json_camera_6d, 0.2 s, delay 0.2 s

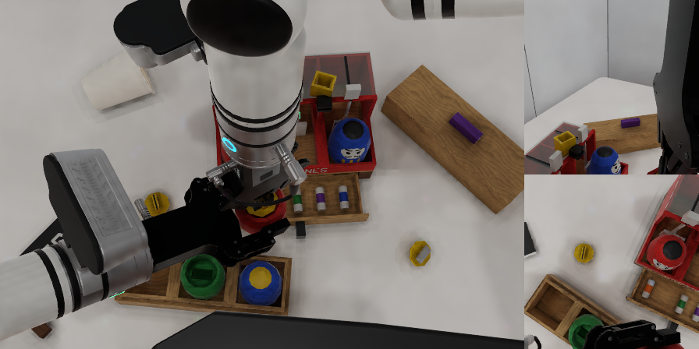R -2 21 576, 0 36 93, 87 -46 18, 5. L -2 31 601, 78 -26 57, 50 81 -31, 52. Camera 764, 0 -36 -93
{"right": {"position": [-0.002, 0.021, 0.576], "rotation": [-0.494, -0.812, 0.312, 0.870, -0.461, 0.177], "gripper": 0.005}, "left": {"position": [-0.002, 0.031, 0.601], "rotation": [0.378, -0.529, -0.760, 0.500, 0.807, -0.313], "gripper": 0.052}}

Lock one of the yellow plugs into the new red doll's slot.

{"right": {"position": [-0.002, 0.024, 0.585], "rotation": [-0.495, -0.811, 0.313, 0.869, -0.463, 0.176], "gripper": 0.000}, "left": {"position": [-0.002, 0.031, 0.601], "rotation": [0.377, -0.529, -0.760, 0.500, 0.807, -0.313], "gripper": 0.010}}
